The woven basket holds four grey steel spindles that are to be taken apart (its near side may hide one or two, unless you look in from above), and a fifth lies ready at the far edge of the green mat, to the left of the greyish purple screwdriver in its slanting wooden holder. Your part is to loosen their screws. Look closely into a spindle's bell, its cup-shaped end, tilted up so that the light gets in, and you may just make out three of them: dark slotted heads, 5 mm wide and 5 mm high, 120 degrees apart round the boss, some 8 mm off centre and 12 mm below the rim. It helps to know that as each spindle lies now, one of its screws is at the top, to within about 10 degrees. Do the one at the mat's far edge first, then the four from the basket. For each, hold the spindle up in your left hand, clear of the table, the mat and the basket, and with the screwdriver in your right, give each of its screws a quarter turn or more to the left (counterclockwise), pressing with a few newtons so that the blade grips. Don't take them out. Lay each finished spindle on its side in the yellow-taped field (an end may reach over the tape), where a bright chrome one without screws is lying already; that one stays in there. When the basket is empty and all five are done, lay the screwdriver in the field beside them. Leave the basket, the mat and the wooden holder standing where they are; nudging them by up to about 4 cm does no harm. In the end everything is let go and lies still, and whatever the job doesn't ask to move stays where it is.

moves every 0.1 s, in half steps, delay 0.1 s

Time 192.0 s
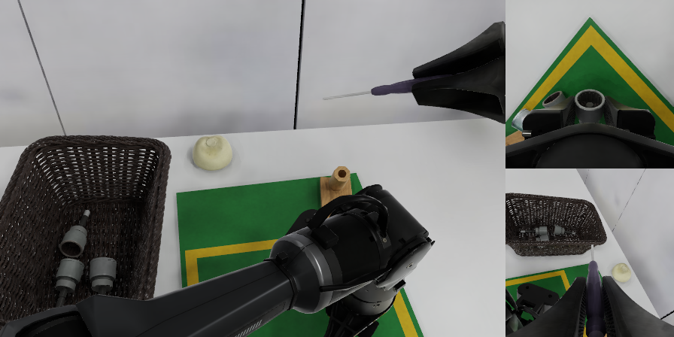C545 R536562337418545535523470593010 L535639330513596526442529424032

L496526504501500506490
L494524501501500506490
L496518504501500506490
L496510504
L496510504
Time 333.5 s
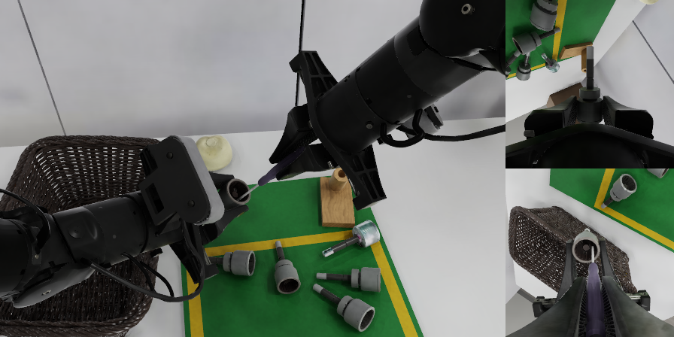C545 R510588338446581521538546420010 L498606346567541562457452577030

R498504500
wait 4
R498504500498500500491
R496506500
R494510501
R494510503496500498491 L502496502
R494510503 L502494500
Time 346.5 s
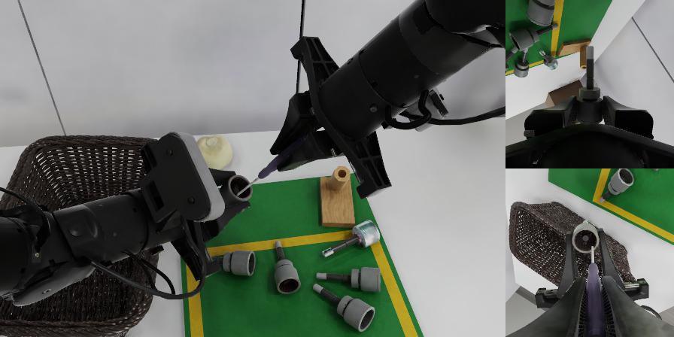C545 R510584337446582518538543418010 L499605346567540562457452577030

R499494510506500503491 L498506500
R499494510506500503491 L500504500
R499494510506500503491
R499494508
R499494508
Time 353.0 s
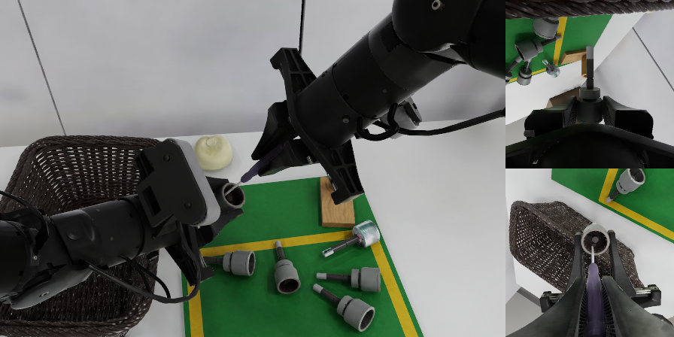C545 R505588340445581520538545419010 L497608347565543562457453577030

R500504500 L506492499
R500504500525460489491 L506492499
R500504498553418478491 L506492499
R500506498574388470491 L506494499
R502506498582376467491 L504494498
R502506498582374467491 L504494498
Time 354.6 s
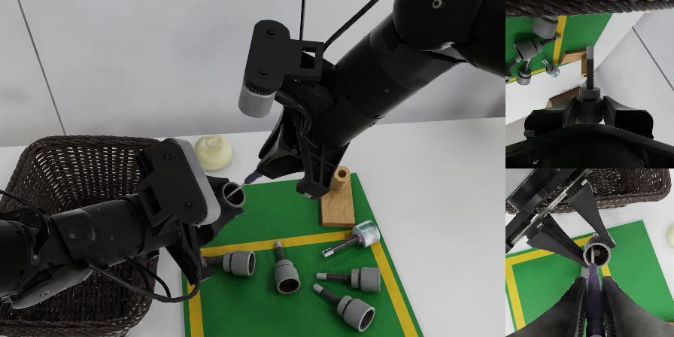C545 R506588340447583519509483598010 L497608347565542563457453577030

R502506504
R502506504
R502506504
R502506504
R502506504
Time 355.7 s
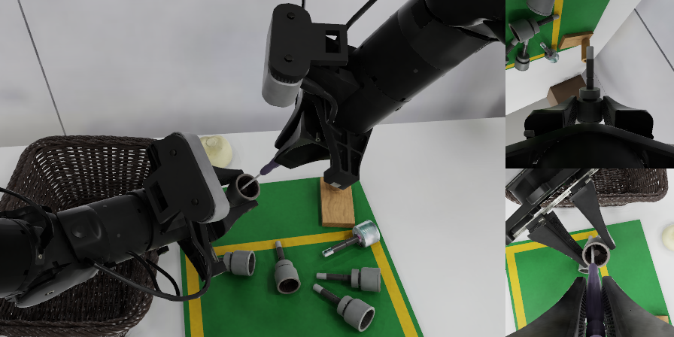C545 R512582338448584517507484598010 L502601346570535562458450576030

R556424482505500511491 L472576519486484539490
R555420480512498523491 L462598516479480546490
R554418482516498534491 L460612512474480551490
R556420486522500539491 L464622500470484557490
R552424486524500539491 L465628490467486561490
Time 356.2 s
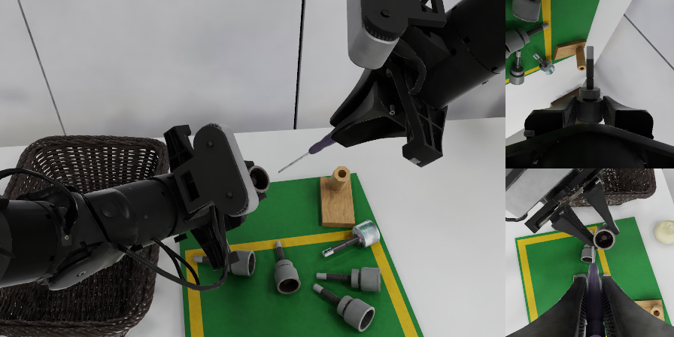C545 R525571336436574521510481598010 L504606348558551564468442575030

R548464501514512520491 L462628478463490560490
R548498519504526502491 L461626468461492560490
R553526532497538490491 L463622454457494558490
R560536541496544485491 L464618444455498557490
R547520533499534490491 L461602453463496544490
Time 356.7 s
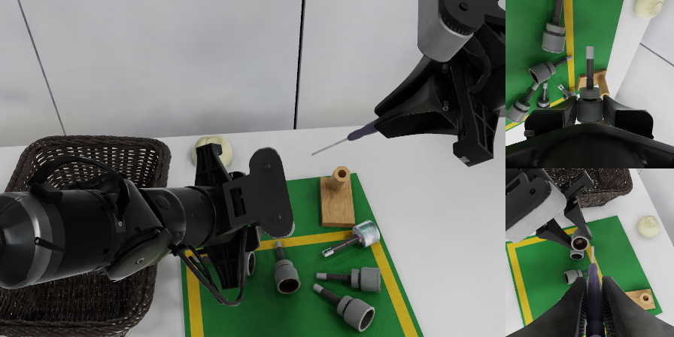C545 R533574339440575528523483596010 L505615344542571557484444581030

R551518534501534488491 L460598445461500544490
R556526536500538486491 L461598437459502546490
R547520531501530490491 L460590445463502540490
R554522536501534488491 L461588431461504542490
R562526539504538486491 L462586421457506544490
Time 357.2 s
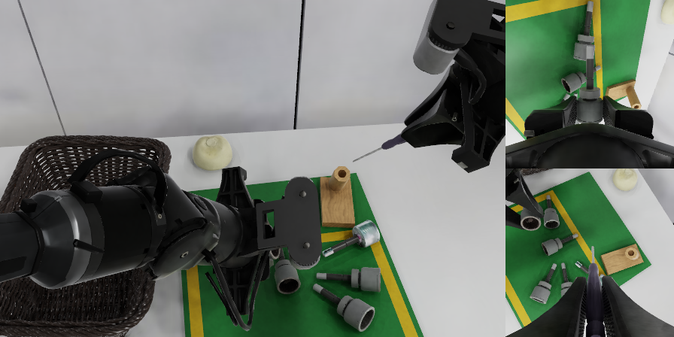C545 R542581344454581536539483590010 L507620337532583546497452588030

R551516532503532490491 L459580433462504538490
R557518534505536489491 L460584423459508540490
R562520539507538487491 L461588415455510541490
R551512532509532491491 L460582425460508536490
R551510534511530489491 L456592439466504531490
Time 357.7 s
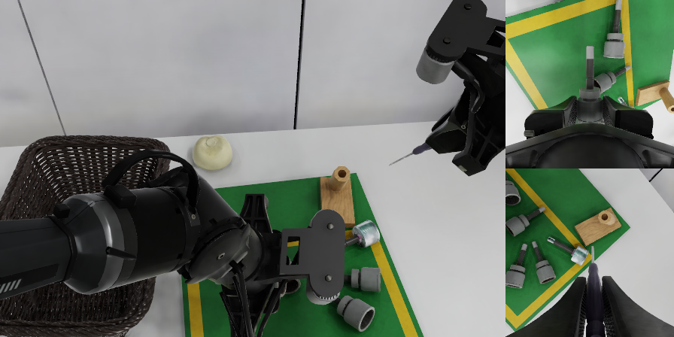C545 R552589350472586543556478580010 L509625326523592531512465593030

R549506532513528491491 L455600453471500527490
R549506534513530491491 L454604459473498525490
R537500526511522493491 L454594461475498523490
R532496524513520495491 L454582465478498522490
R528492521515516496491 L451574466480496520490
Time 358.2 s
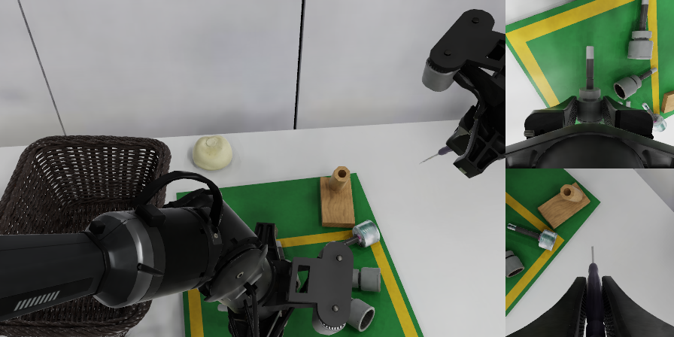C545 R559592354484586548566473570010 L509632324521594527515470594030

R526492523515516496491 L451572468480496520490
R524490521514514498491 L451570468480496520490
R522490521512512497491 L449570468479496522490
R518490518512512497491 L449568468479494522490
R518490518512512497491 L449568468480494520490
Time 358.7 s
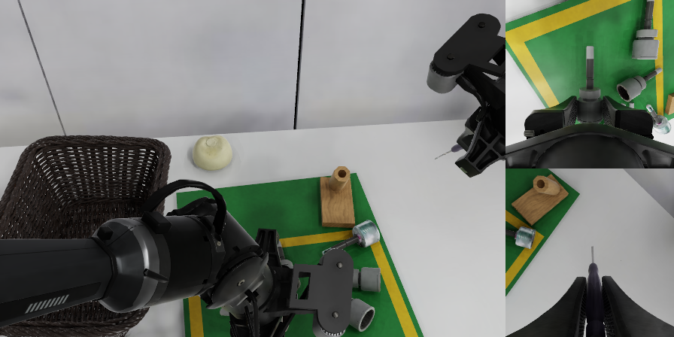C545 R563594357492585552570467563010 L509634324521594527516470594030

R516488516512510497491 L447568468480494520490
R511486513512506499491 L447564470482496520490
R507484509510504501491 L447562470479496522490
R503482508508502501491 L447560470479496522490
R503482506508502503491 L447560470479496522490
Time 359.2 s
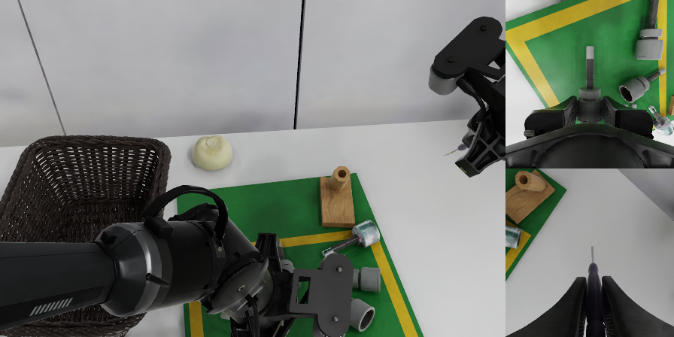C545 R565595358495584554572465560010 L510635324522594527515470594030

R503482506508502503491 L447558470479496522490
R503480506508502501491 L451550472482496520490
R501482506508502501491 L462534478486496515490
R502484504508502503491 L477516489493496507490
R502486502506500501491 L490506495
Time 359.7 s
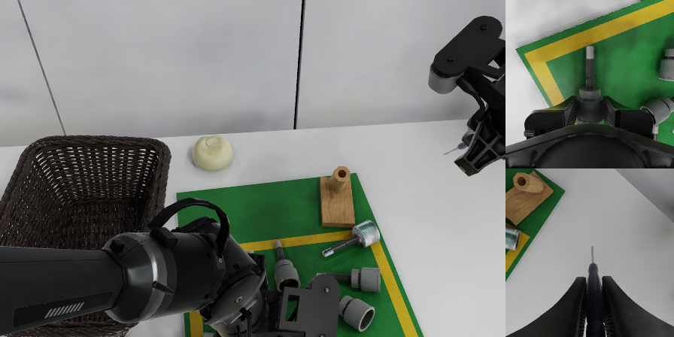C545 R565595359495583556572464559010 L505642320514597520517478596030

R502490500 L492504495
R500496498 L492504495
L494504497
L494504497
L496504498
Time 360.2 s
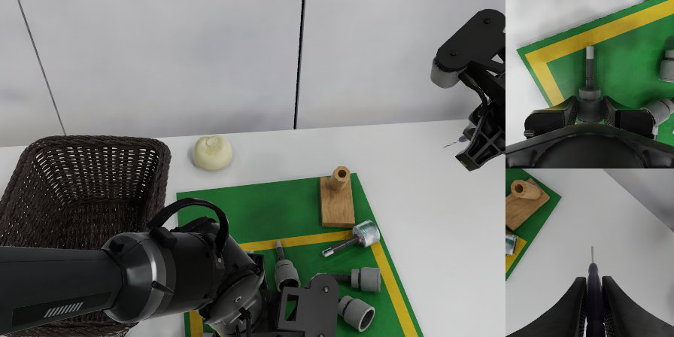C545 R565593359495582557572463558010 L504642320514597520516478596030

L496504498
L496502498
L496502498
L498502498
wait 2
R510508519510510497491 L498502498500500502514
R518514536521518494491 L500502498500500500511
R505516549530518499491 L498480502500500500509
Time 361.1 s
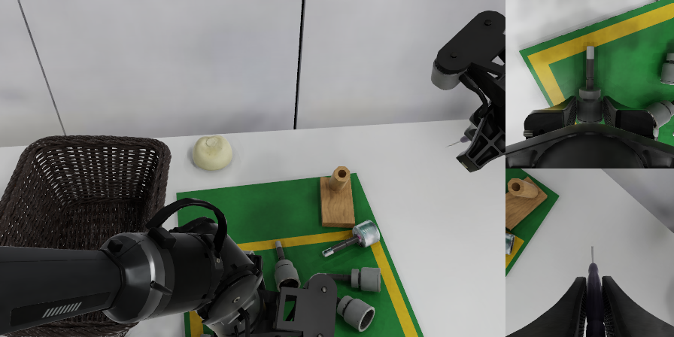C545 R567594360499579561574460554010 L502643319511598518515480597040

R482518552534510502491 L505450511
R447524542529496509491 L497426524503496494500
R424526532525486515491 L492406535503490490500
R429522520517486514491 L496414538505488489500
R425524508508484515491 L490418539505486489500
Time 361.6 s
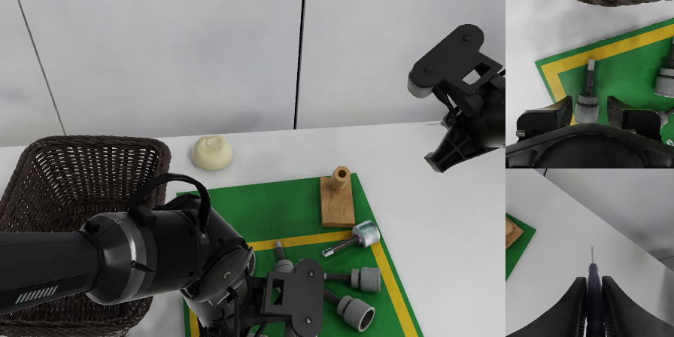C545 R559597368496565576576453545010 L498635321509598516509483598040

R420526497504480517491 L482418540503482488500
R411530490502476518491 L475414544504478486500
R432526493500482514491 L486430537506484487500
R433528485497482512491 L484428534506484487500
R428532476494480513491 L480422534504484484500
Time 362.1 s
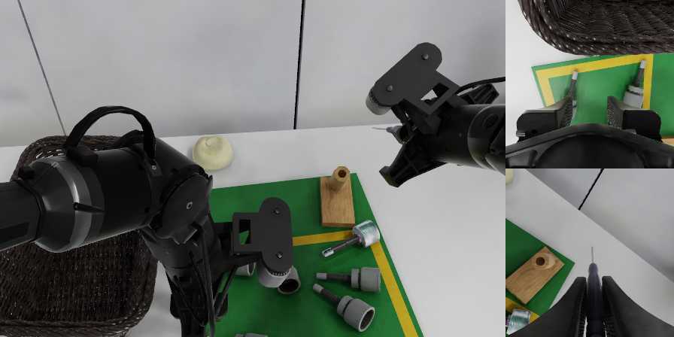C545 R545600366480562576574459553010 L491625326510598516496485599040

R417536469492476515491 L474412535504480484500
R436530477495482511491 L483426530506486487500
R439530473491480511491 L483426526506488487500
R435532465489478511491 L477420526506486485500
R425536454485476512491 L471410525504482482500
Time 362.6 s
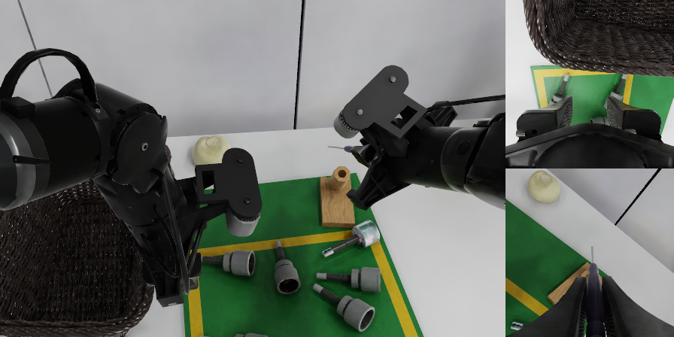C545 R532604361465561571569466564010 L484615330513598514482488598040

R442530463487480509491 L481424524506488487500
R446532458485480508491 L496446518507496491500
R445538452483480508491 L509464513509500493500
R436542441479478510491 L513470511509502493500
R451536454483482506491 L513470511511502493500
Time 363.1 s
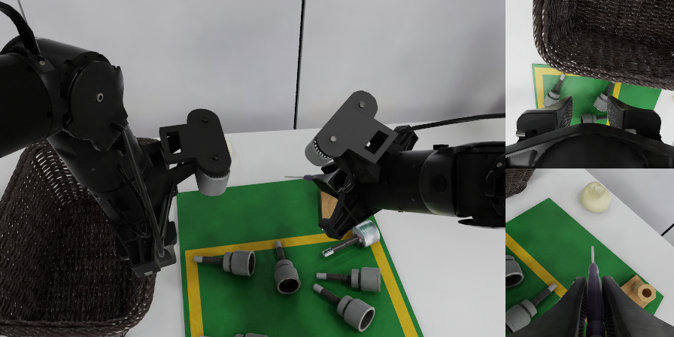C545 R521608352451564559561476576010 L480609331515598514475490596040

R455536449481482506491 L513470511511502493500
R456538443479482504491 L513474511509502495500
R453540436477480506491 L511482511507502495500
R461536447481484504491 L509492507504502496500
R471532455484486502491 L506498503
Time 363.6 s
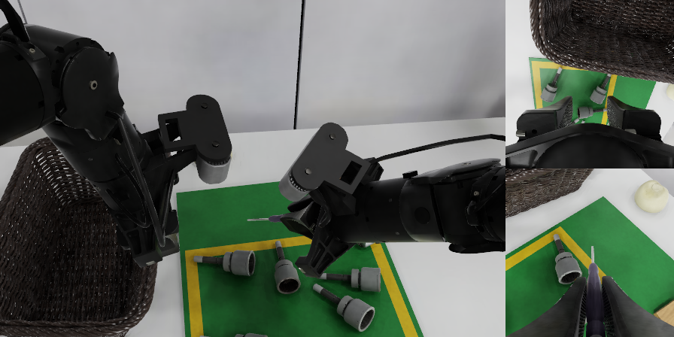C545 R511613341441567544550488585010 L481605333518597517474488596040

R478530459484488500491
R480528462484490500491
R482528464486490498491
R485526468488492499491
R489524473490494499491
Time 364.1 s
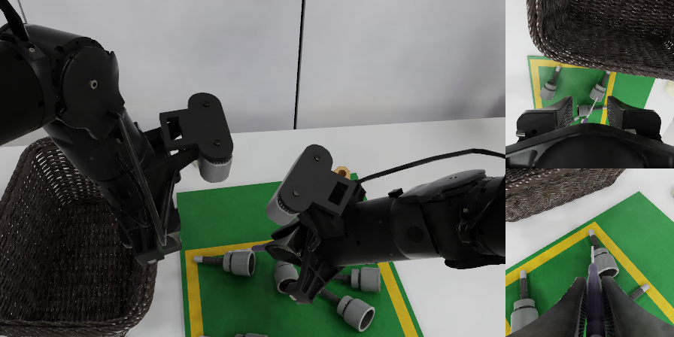C545 R508616335438569537545494589010 L482605333518597518475487596040

R490522477490494499491
R490520479490496499491
R490520479490496499491
R490520479490496499491
R494520485492496499491
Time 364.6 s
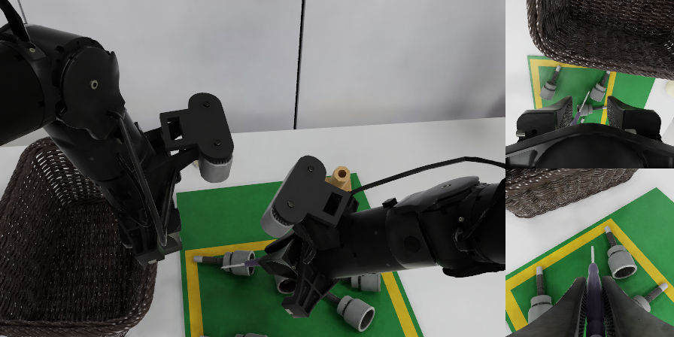C545 R507617331436570532543497590010 L482605333518597518475487596040

R495518489494498497491
R497516492494498497491
R499514494
R500514496
R498514496
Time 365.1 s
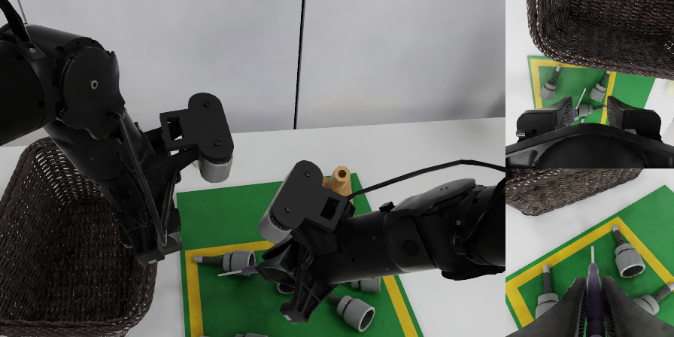C545 R506618330436571530542499591010 L482605333518597518475487596040

R498510498
R498506500
hold
hold
hold
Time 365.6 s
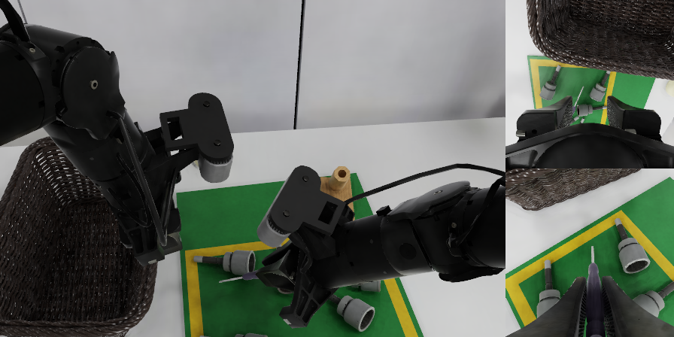C545 R506619330437572529542500591010 L482605333518597518475487596040

hold
R498518500
R496538500
R500554498
R506562497
R513556493
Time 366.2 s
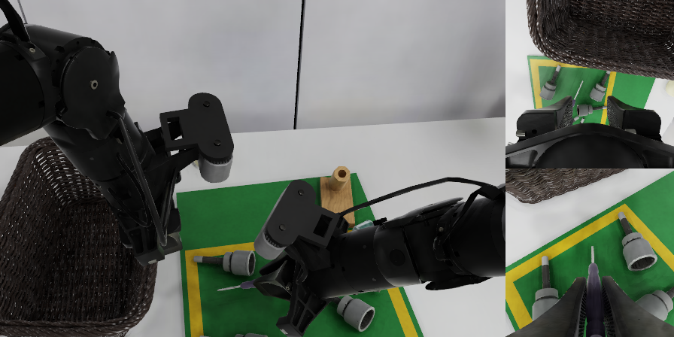C545 R506627330437572529541500591010 L482605333518597518475487596040

R519546494
R523540494
R527544493
R525542493
R527546491497502494491
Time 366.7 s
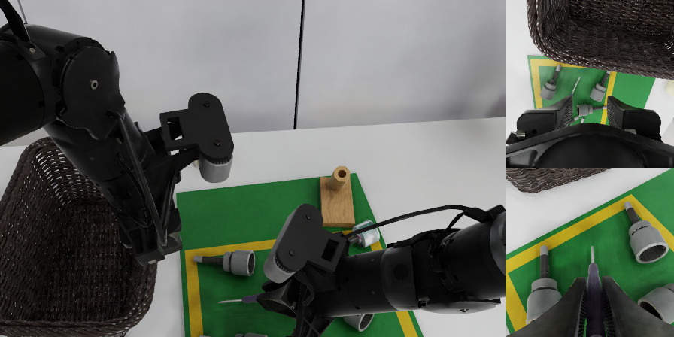C545 R506630329432567530540499592010 L482605333518597518475487596040

R529552491495504491491
R531556489493504489491
R531554489491504487491
R532556487492504485491
R534560486492504483491
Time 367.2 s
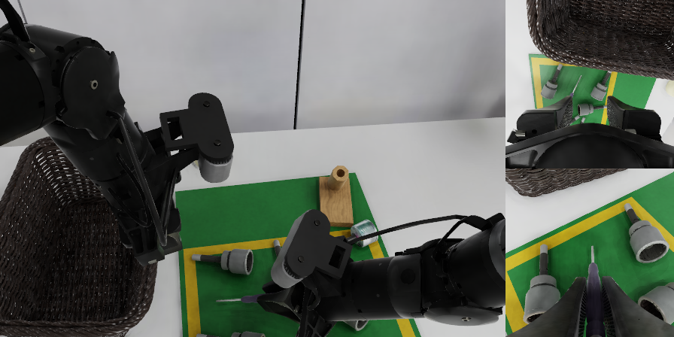C545 R506631329429564531539499592010 L482605333518597518475487596040

R538564486490504483491
R540568484490506481491
R540568482488506481491
R540566482488506479491
R538562484486506478491
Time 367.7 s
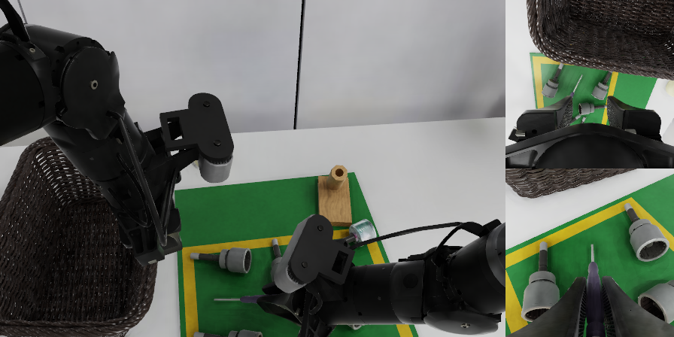C545 R506632329428562532539498592010 L482605333518597518475487596040

R538562482486504478491
R538560482486504478491
R538558484486504478491
R536558484488504479491
R536556484488506479491
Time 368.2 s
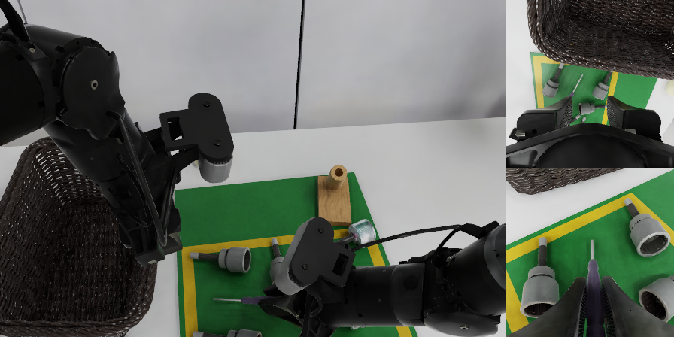C545 R507633329429562532540498592010 L482605333518597518475487596040

R536554484488504479491
R536554486488504481517
R536552486488506481517
R532546485488504483513
R515512496497502494500
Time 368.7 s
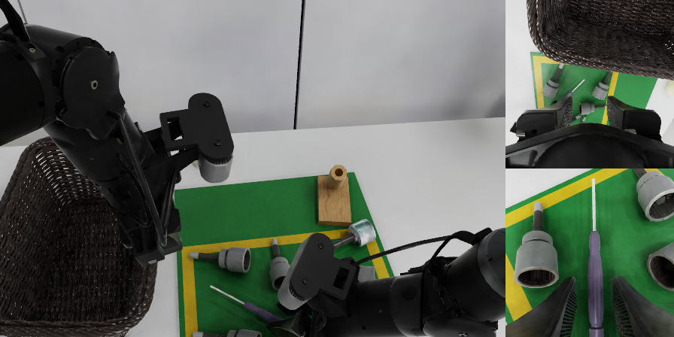C545 R512642326437572528541500591026 L482605333518597518475487596040

R499492506
R495488506
R495490506
R496466504
R494442501
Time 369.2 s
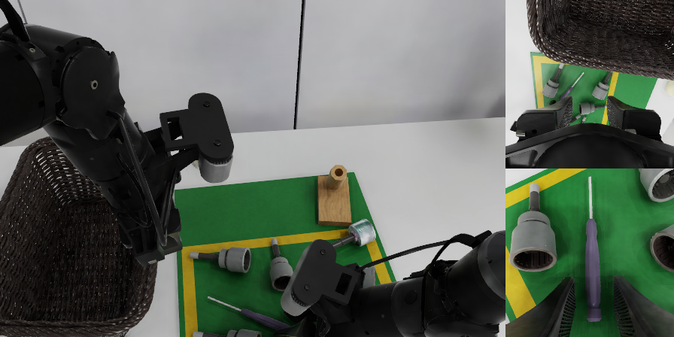C545 R512640326437572529542500591026 L482605333518597518475487596040

R494424499500498504500
R494418499
R498418504502498500500
R503418508504502498500
R503444508
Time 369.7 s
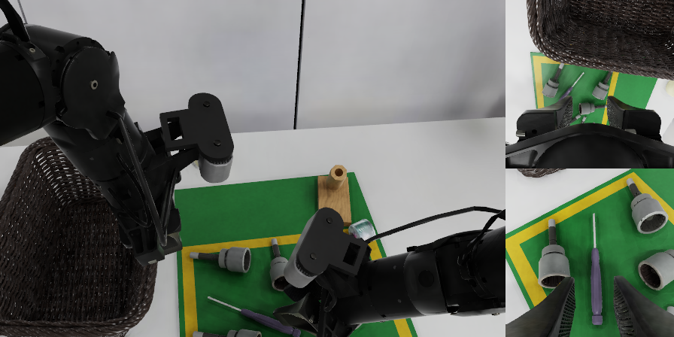C545 R512626326436571528541502591026 L482605333518597518475487596040

R499468506
R497486506
R497490508
R497488508
R497488508
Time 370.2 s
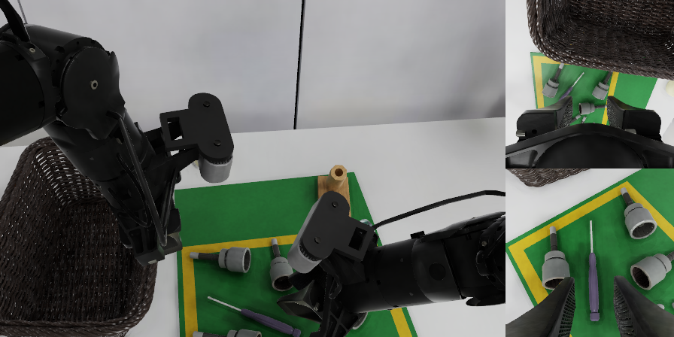C545 R513624326436572528542501591026 L482605333518597518475487596040

R495490508
R495494506
hold
hold
hold
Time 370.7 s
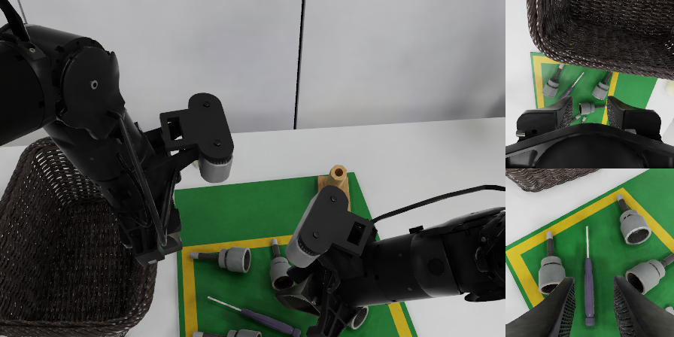C545 R512623327436571530542500591026 L482605333518597518475487596040

hold
hold
hold
hold
hold
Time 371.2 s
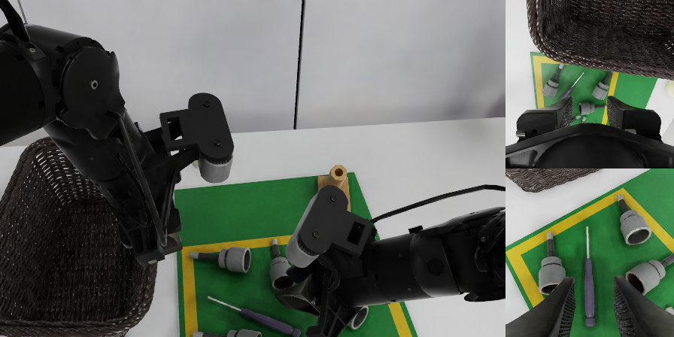C545 R512623327436571530542500591026 L482605333518597518475487596040

hold
hold
hold
hold
hold
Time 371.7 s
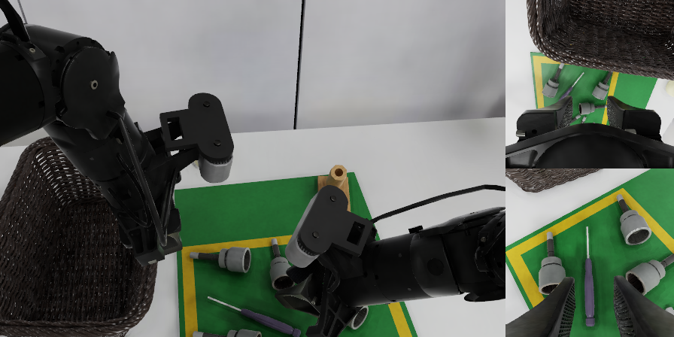C545 R512623327436571530542500591026 L482605333518597518475487596040

done
